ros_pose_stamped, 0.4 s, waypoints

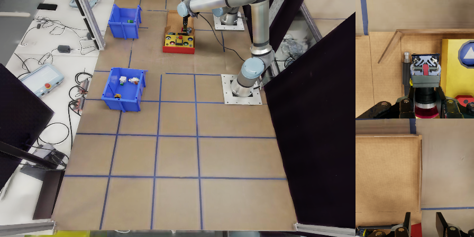R 304 -388 124, 1 51 -86, -100 3 0, 35. L 386 -146 79, 0 0 -100, 3 100 0, 29. Camera 465 1133 1020, -3 -46 -89, -100 -1 3
right_pose: {position: {x: 0.3036, y: -0.3879, z: 0.1243}, orientation: {x: -0.670, y: 0.694, z: 0.184, w: 0.187}}
right_gripper: {position: 0.0355}
left_pose: {position: {x: 0.3863, y: -0.1459, z: 0.0787}, orientation: {x: -0.016, y: -1.000, z: 0.000, w: 0.001}}
left_gripper: {position: 0.0294}

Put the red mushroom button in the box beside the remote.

right_pose: {position: {x: 0.3040, y: -0.3885, z: 0.1244}, orientation: {x: -0.669, y: 0.696, z: 0.183, w: 0.188}}
right_gripper: {position: 0.0358}
left_pose: {position: {x: 0.3863, y: -0.1459, z: 0.0427}, orientation: {x: -0.016, y: -1.000, z: -0.002, w: 0.002}}
left_gripper: {position: 0.0004}
